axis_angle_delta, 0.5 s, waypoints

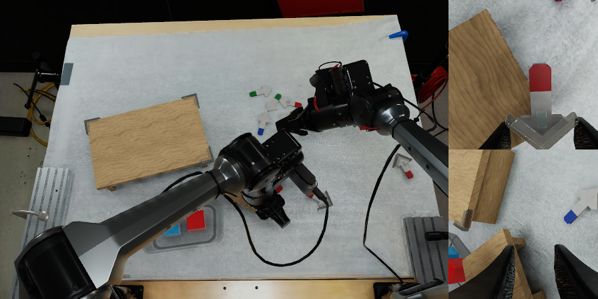R 350 -69 112, 11 72 -68, 47 -64 -60, 29. L 193 -13 90, -3 -17 -98, -80 -58 12, 44. Camera 18 48 837, 36 2 -93, -1 -100 -2

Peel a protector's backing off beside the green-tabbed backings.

right position: -0.3 3.5 1.6; rotation: 0.41 -0.47 0.79 17.6; gripper: 2.9
left position: 5.5 6.2 1.8; rotation: -0.82 0.06 -0.57 13.2; gripper: 0.0
